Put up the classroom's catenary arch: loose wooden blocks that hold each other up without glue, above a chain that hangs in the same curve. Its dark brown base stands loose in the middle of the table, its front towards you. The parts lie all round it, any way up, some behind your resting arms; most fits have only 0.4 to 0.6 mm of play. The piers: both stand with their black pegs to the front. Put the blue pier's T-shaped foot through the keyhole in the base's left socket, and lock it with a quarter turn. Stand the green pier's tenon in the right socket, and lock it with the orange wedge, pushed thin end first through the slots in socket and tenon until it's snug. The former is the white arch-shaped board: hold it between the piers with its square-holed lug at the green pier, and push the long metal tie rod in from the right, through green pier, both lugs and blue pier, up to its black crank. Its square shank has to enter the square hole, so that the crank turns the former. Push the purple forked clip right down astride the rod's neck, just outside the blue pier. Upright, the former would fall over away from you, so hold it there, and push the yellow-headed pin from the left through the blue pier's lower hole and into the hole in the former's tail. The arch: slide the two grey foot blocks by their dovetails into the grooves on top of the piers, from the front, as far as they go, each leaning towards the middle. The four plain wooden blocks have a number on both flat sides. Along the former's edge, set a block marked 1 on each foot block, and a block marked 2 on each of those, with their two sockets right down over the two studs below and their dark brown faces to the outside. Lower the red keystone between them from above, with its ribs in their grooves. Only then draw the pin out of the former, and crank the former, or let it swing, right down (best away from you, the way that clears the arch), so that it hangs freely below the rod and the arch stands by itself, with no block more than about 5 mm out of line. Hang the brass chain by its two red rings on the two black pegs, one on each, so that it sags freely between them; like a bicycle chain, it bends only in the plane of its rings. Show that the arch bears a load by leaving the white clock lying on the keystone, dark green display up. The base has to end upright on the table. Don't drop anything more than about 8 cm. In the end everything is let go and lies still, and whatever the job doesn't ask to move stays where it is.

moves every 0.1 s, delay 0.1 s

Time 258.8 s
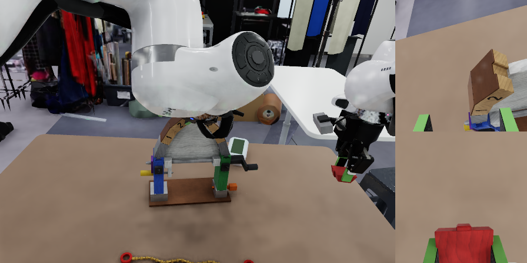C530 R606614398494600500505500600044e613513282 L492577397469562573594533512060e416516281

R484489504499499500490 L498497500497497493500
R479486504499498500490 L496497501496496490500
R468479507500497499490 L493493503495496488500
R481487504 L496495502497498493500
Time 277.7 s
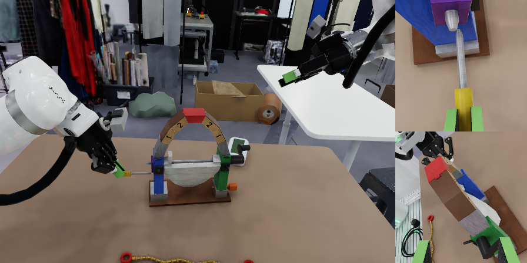C530 R563563427411544490516551585060e610523315 L457626401549586512512507401014e401516289

hold
hold
hold
hold
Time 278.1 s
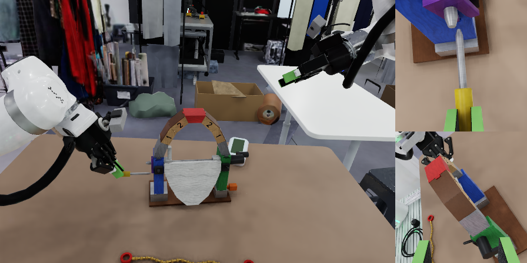C530 R563563427411544490516551585060e610523315 L457626401549586511511507401014e401516289

hold
hold
hold
hold
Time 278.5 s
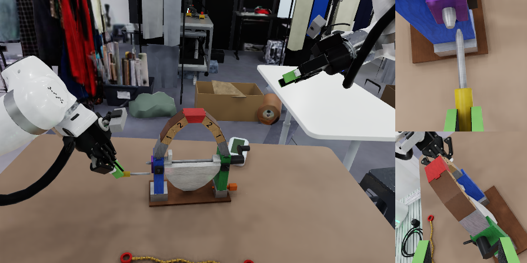C530 R563563427411544490516551585060e610523315 L457626401549587511511506401014e401516289

hold
hold
hold
hold
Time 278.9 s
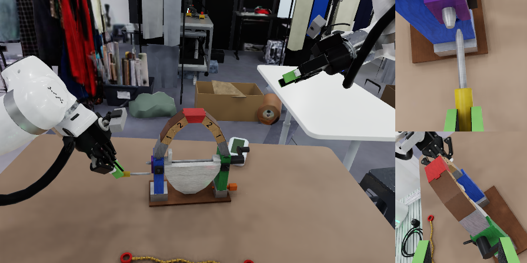C530 R563563427411544490516551585060e610523315 L457626401549587511511506401014e401516289

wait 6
L495507502498498501490
L491515504497495501490
L487525509495493501490
L487529514495491501490
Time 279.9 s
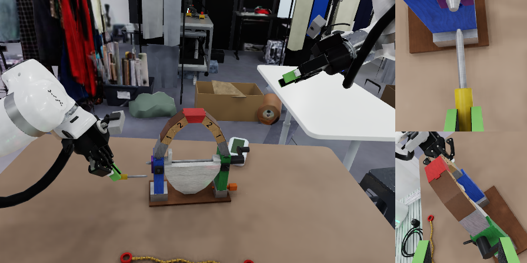C530 R563563427411544490516551585060e610523315 L454630401547587510516503401014e403517291

L491522513496494501490
L484515511499500499490
L477510510501505497490
L472512510501505497490
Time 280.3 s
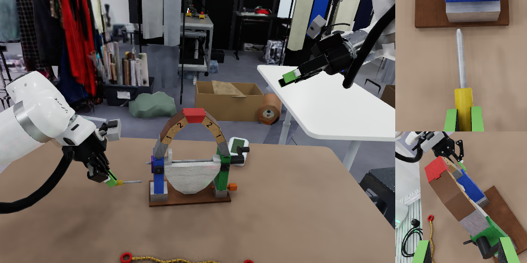C530 R563563427411544490516551585060e610523315 L448638405547588509520499402014e408518298

L482511509501504498490
L493512506
L495513503
L497512502501501499490
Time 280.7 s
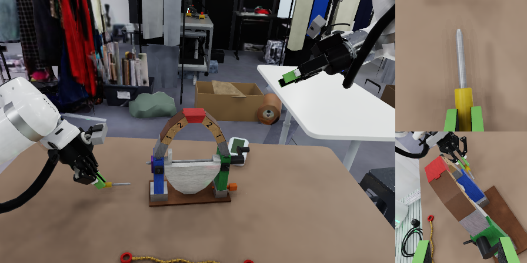C530 R563563427411544490516551585060e610523315 L440643408549587507516499401014e409520303

L498509503
L498508504
L499508503
L499508503
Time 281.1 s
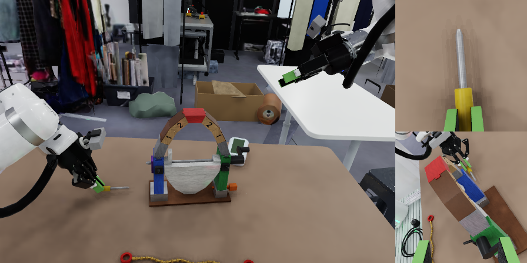C530 R563563427411544490516551585060e610523315 L439646408549587507515500401014e411521305

L498508503
L498506503500501499490
L500503502
L500501502
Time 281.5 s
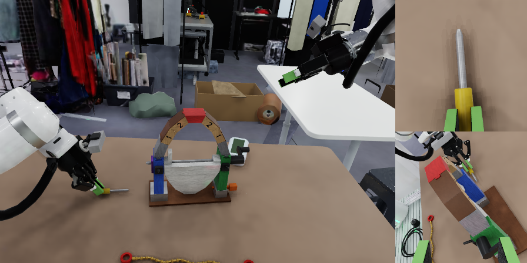C530 R563563427411544490516551585060e610523315 L439649408550587507514500401014e412522307

L501501502
hold
hold
hold
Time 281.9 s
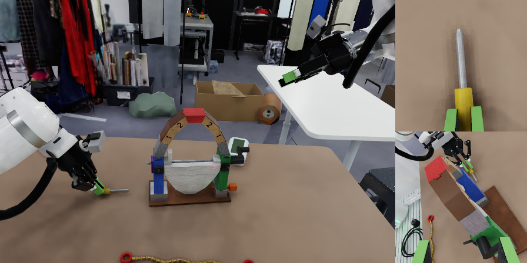C530 R563563427411544490516551585060e610523315 L439649408550586507514499401014e412522308

hold
hold
hold
L500500500500500501514
L500499500500500500514
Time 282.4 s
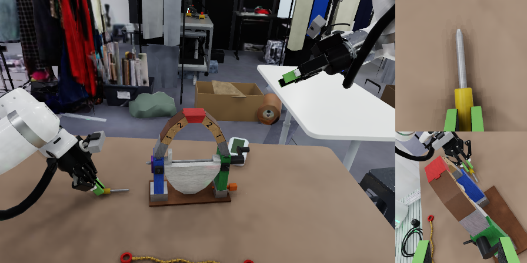C530 R563563427411544490516551585060e610523315 L439649409550586507514500401014e412522308

L500499500500500500514
L499499500500500500507
hold
hold
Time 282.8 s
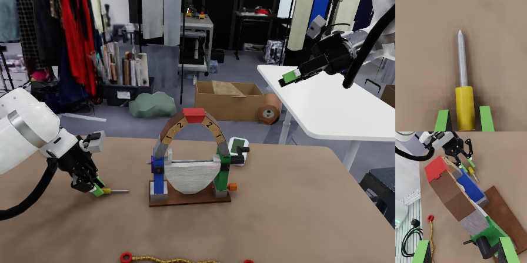C530 R563563427411544490516551585060e610523315 L439649409550586507514500401028e412522308

R499502499497501497486 L495488498
R498504498494502495486 L490477498
R497507496490503492489 L488468493496495501500
R498508495487504491500 L490468489493491501500
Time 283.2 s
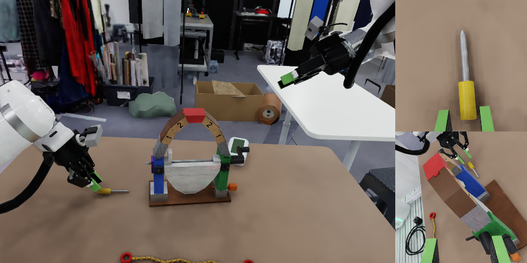C530 R562564426413547489520556581047e610523315 L436643409550586507516499401028e409520304

R499509495486504490500 L498478487490488502518
R498509495485504489500 L502487487488486502518
R497510495485505488500 L505496487487485503516
R498510496486506487500 L506496488488485503506
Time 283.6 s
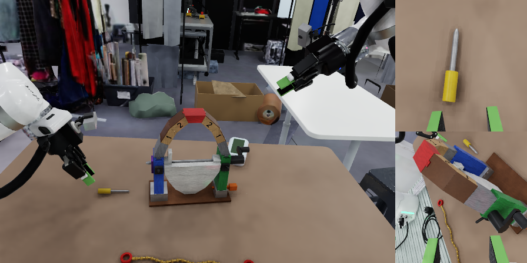C530 R561568424419557484534567565046e609523316 L435634404547588503534485407043e403518296

R498510495487507487500 L507495487489485504500
R498510495487507487500 L506496487489485504500
R498511495488507487500 L508497488490484504500
R499510496488508487500 L507499488490484504500
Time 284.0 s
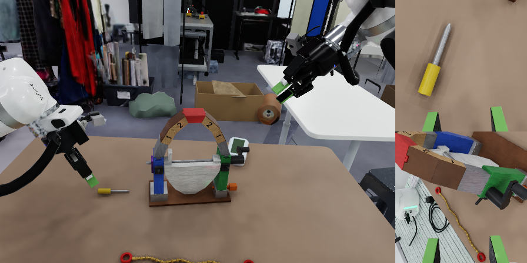C530 R560572421429567479553571547046e607523316 L438633398542591498555472421046e402517293

R499509495489509487500 L508499487491484505500
R498510495489509486500 L508499488491484505500
R497510494490509486500 L508499488491483505500
R497510495490510486500 L507500489491483505500
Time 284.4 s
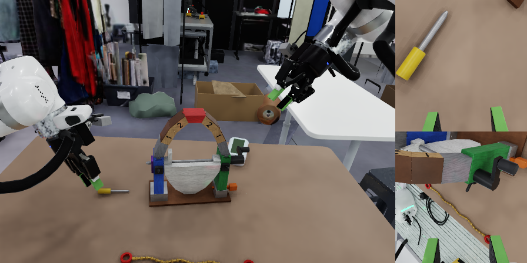C530 R559576419439576476571565527046e604524317 L441632393537593494574466442046e401517291

R499510495491511486500 L508500488492484505500
R499510495492511486500 L508499488492483505500
R497510494493511486500 L507499487492483506500
R497511492493511486500 L507499488493483506500
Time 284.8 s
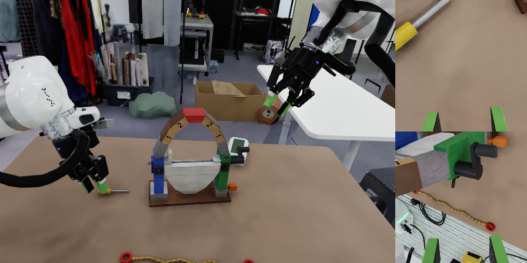C530 R558580416451583474585552506046e602523316 L444632388533594491588466468046e401516289

R497511492494512486500 L508500489494483506500
R497510492495513486500 L508501488494483506500
R496511490496514486500 L507501488494482506500
R495512488496514486500 L508500489495482506500
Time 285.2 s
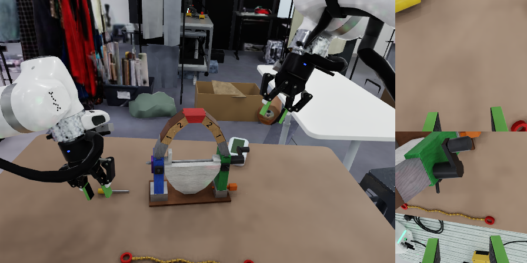C530 R556584413463589474593534485046e600522313 L448632384527596489596473495046e401516286

R493513486497514487500 L508500488495483506500
R492513484498514487500 L508501488496482506500
R491516480499515488500 L508502489496482506500
R490518476500516488500 L508502489496482506500
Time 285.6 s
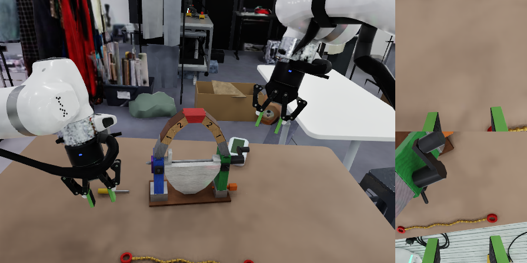C530 R553590406475594476592515463046e598520308 L451632379522597489596481523046e401516284

R495523476501516489500 L509503490497482506500
R499526476501515489500 L509504490497483506500
R502518485500509494500 L506502494499490504500
R501516484501509495500 L505502495499491503500
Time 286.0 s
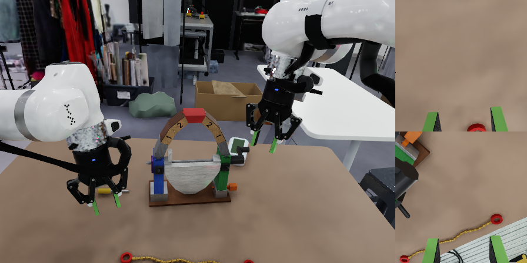C530 R550599396485597480583501445046e600516298 L455634374516598488588491546046e402516283

R502518480502513494500 L506502494499487503500
R501520476502511493500 L507502492499488504500
R497518475502510494500 L507500492500488504500
R497515476502512494500 L506499492499486504500
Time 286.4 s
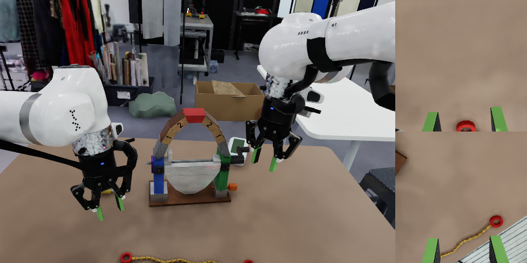C530 R550606388490598483573496432046e602515291 L457634372514598489579496561046e403516282

R497515476503511495500 L506499492500488503500
R496514474504511496500 L506498491500488504500
R496514473503512496500 L506497490500486504500
R496512477503510496500 L505497491500489503500
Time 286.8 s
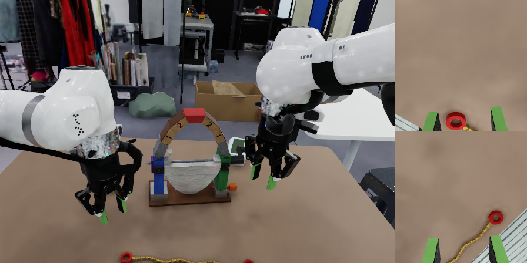C530 R548612377494599487560493420046e604513283 L460633368510599491566500575046e403515280

R495512477503510496500 L506496491500488503500
R495513475503513497500 L506495490500484504500
R496512478503509497500 L506496490501489504500
R495511479504509498500 L505495490501489503500
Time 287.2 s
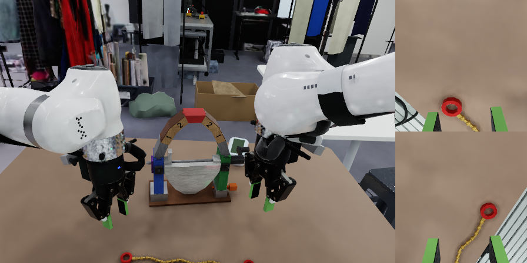C530 R546617367497600492546494411046e606513275 L463632364507599492550503587046e402515276

R495513477504512498500 L505494489501484503500
R496512481503508499500 L505494490501489503500
R496512482503507499500 L506494489502488503500
R496511485502509499500 L504495490502484503500
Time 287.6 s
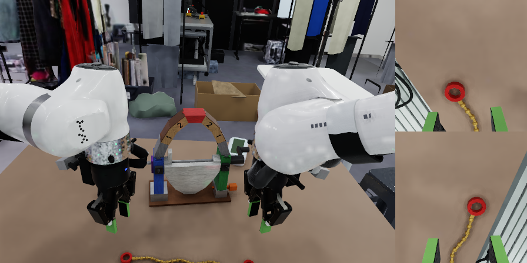C530 R544622358499600497534497406046e608513268 L465629360504600495533504594046e401516272

R495512486502506499500 L504496491502490502500
R497512491502503500500 L505496490502490502500
R499511496501503500500 L504498492502486502500
R499513495 L506498490502489502500
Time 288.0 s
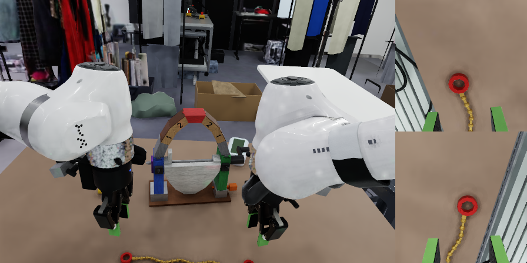C530 R543627353500600499526499403046e608514266 L467627357502600498514502599046e401516268

R498508497 L503503494501494501500
R499504500500501501500 L500508498500496501500
R498503500 L502510499501497500500
R499504499500501500500 L504508498501497500500
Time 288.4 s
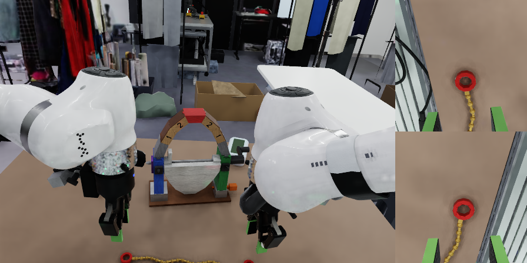C530 R542630352500600499524499403046e608514266 L468629354500600499504501600046e401516267

R499504499 L502508498
R498504499 L501508499500498500500
R499503500501501500500 L502507500501497500500
R499502500 L502504500
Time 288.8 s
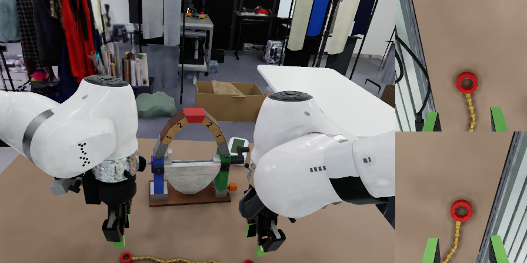C530 R542632351500600500523500403046e607514266 L469632353500600500501500600046e402516267

L502501500
hold
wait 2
R500507501500507500500
R499514502500514500500
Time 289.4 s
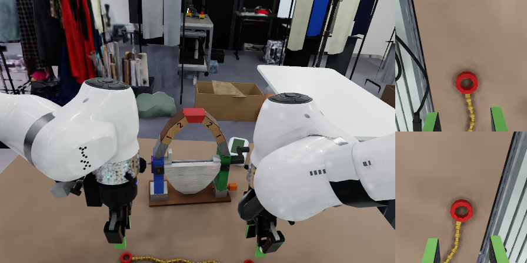C530 R542632351500600500521500402046e607514266 L469632353500600500500500600046e402516268

R498519501500515500500 L500516500
R498516501500513500500 L500529500
R499511501500510500500 L501533501
R499514500500505500500 L502522502
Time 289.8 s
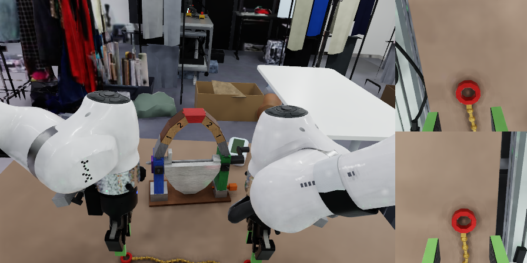C530 R542638352500600500501500400046e604513270 L469640353500600500500500600046e404516271

R498519500 L501514501
R499519500 L500513500
R499514501 L500512500
R500509501 L500509501
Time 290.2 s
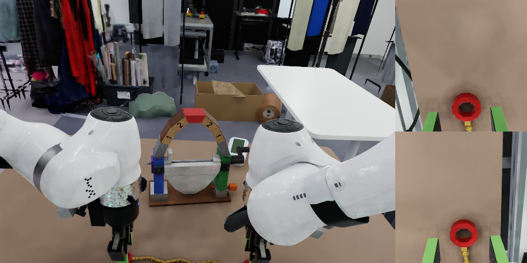C530 R542645351500600500498500400046e602513274 L469646353500600500500500600046e407515275

R499509500 L500507500
R500509501 L500507500
R500507501 L500506500
R500506501 L500505501
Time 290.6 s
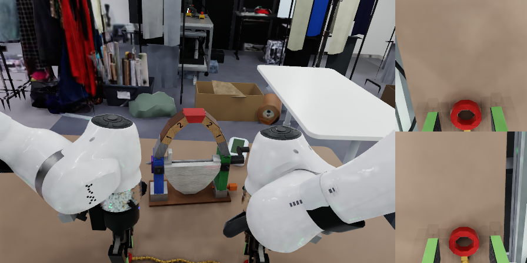C530 R542648351500600500498500400046e600513276 L469649353500600500500500600046e408515277

R499506500 L500506501
R499506500 L500505500
R500504501 L500503500
hold
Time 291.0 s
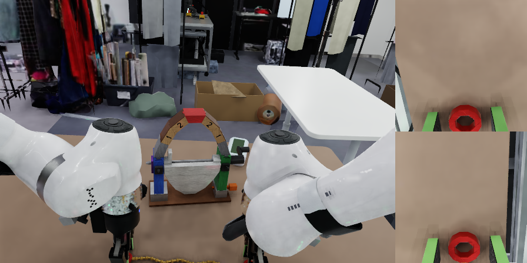C530 R542650351500600500498500400046e600513278 L469651354500600500500500600046e409516279

hold
hold
hold
R500501500500500500460 L500500500500499500460
R500501500500500500460 L500500500500499500460
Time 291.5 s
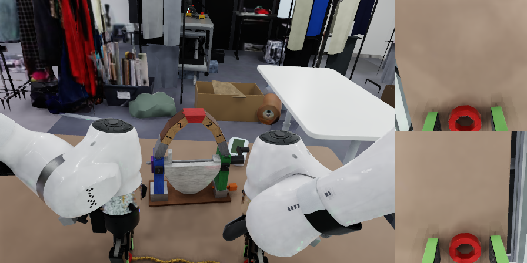C530 R542650352500600500498500400045e599513278 L469651354500600500499500600045e409516279

R500500500500500500460 L500500500500500500460
R500500500500500500466 L500500500500500500466
R500500500500500500473 L500500500500500500473
R500500500500500500474 L500500500500500500473
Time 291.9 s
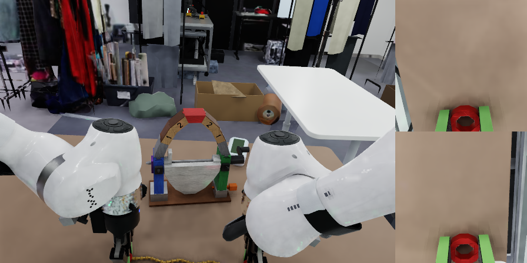C530 R542651352500600500498500400027e599513278 L469651354500600500499500600027e409516279

R500490500500500500474 L500491500500500500473
R501481501 L500481500
R501463504503499500490 L500463502503500500490
R502453507505498500490 L500454503506499500490
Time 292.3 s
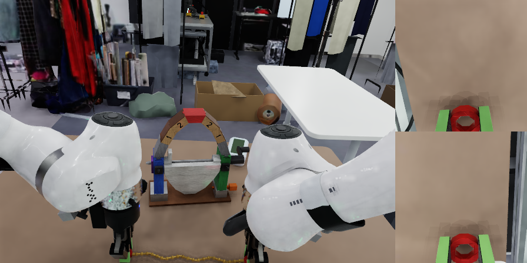C530 R542645353500600502498502400027e601514274 L470646354500600502499498600027e407516275

R502451513510498500490 L501452506510498500490
R503455518514497499490 L501456509513497500490
R503460521516496500490 L501461511515497501490
R503461521516497500490 L500462510516497501490
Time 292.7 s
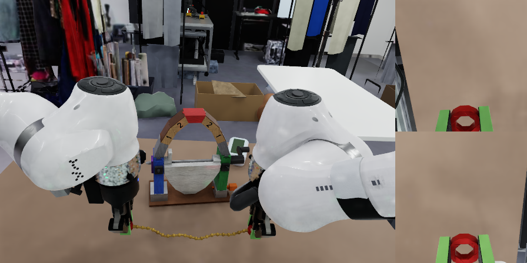C530 R542626359500598518502518402027e606515259 L470626358501598518496482598027e401517260

R504465521516497501490 L501465510516497502490
R503468521516496500490 L501469511516497502490
R501480516512491498490 L503479510512503504490
R498487511509487496490 L505487507508509506490
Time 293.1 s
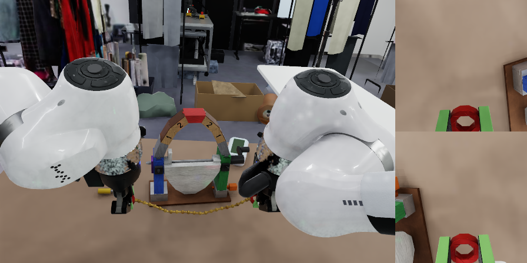C530 R543611368498592540509540409027e608518249 L471612363497592540495460592027e399520249

R496491509507486495490 L506491507506510506490
R496490510508486495490 L507489507507510507490
R496491509508487494490 L507491507507511507490
R496492509508487494490 L507491507507510508490
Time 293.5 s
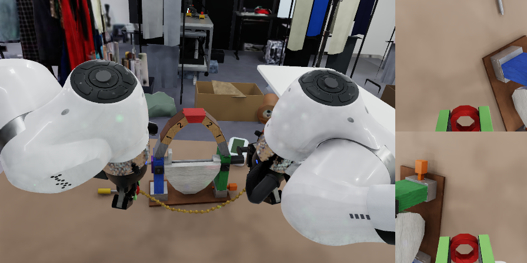C530 R541607372496587550530549418027e608518248 L474608365495587549513451586027e400521247

R496493509508487493490 L506493508507510508490
R497494510508487493490 L507493507507510509490
R497496509508487493490 L507495508506509509490
R497497509508487493490 L507495508506509509490
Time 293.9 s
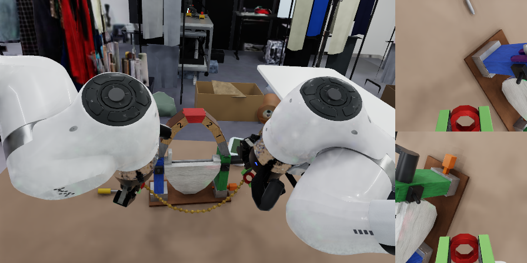C530 R539604376493581559551554432027e607518247 L477605368493581559532446578027e403521246

R496498509509488493490 L508496509506509509490
R496498509509489493490 L507498509506509509490
R496499508509490492490e489500502 L508499509506509510490
R496499509509490492490 L507500510506510510490
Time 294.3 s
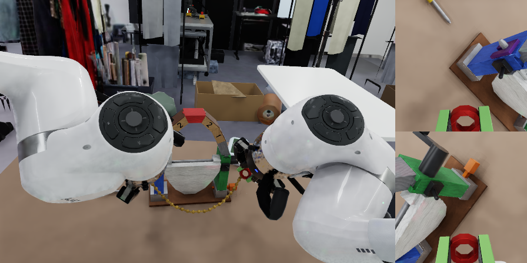C530 R537603379491574567567554450027e603519247 L479604371490574567550446567027e406521247

R496500509509490491490 L507500511506510511490
R495501510510490491490 L507500512507510511490
R495501511510491491490 L508501513507510512490
R495502511511491490490 L508502513507510512490
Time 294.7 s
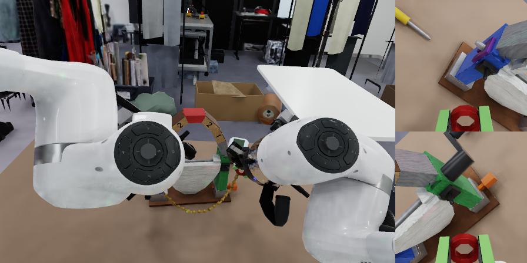C530 R535604383489565575581549468027e595520247 L482604375489566575569451553027e411521249

R495504513510491489490 L508503515506509512490
R495505515510492490490 L508505517506508512490
R496509518508495493490 L506511519505506509490
R496512518506497495490 L503513519504503505490
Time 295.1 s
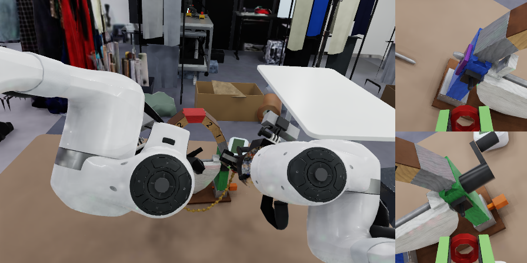C530 R533606388488557582591540485027e577526246 L484607381488557582583460539027e417520253

R496512516504498497490 L501513516502502503490
R497507513503498498490 L502509513502502503490
R498504508 L502505507
R498503506 L501504506
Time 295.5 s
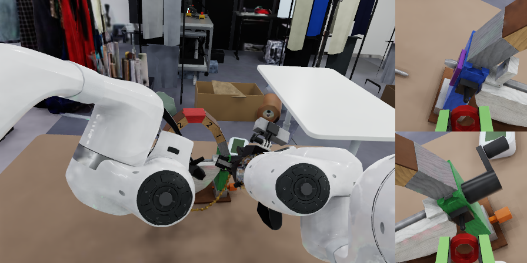C530 R532611394488553584593536490027e561534248 L485612387488554584586464535027e421519261

R497503506 L500503506
R498504507 L501505507
R499503506 L501505506
R499502506 L501504505
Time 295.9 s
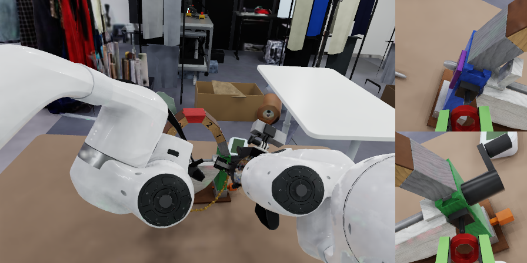C530 R531614396488554584593536490027e557537251 L485614389488553584586464535027e422518265

R498503506 L500504505
R498502505 L500502505
R500500503 L501500503
R500497501
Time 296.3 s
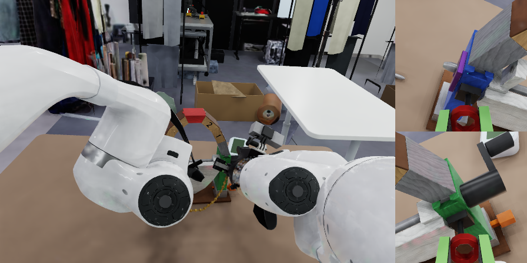C530 R531616397488554584593536491027e554539252 L484616391488553584586464535027e422518268

R500497501
R500497501
R500497501
R500498500
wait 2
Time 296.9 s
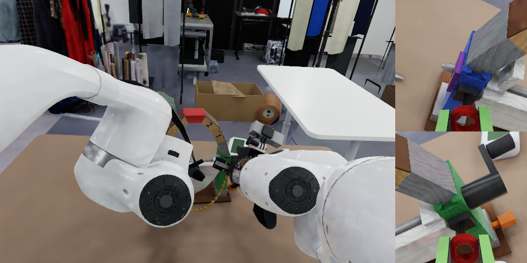C530 R531615398488553584593536491027e553539252 L485615391488553584586464535027e422518268

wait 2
R500501502502501500490 L499502502501500500490
R500502505503501500490 L499503504502501500490
R499504507 L498505507
R499506509 L499506508
R499502507 L500503506
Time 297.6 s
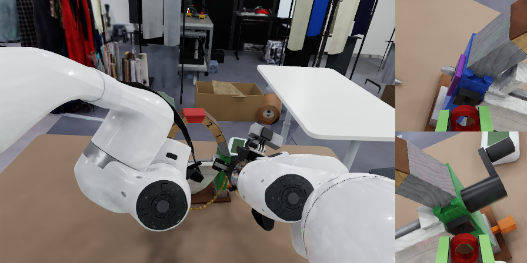C530 R531616399489550586593536491027e549544252 L484616393489551585587463534027e422518270

R498503506 L500503505
R498503506 L500503505
R497504507 L500503506
R498504507 L500503506
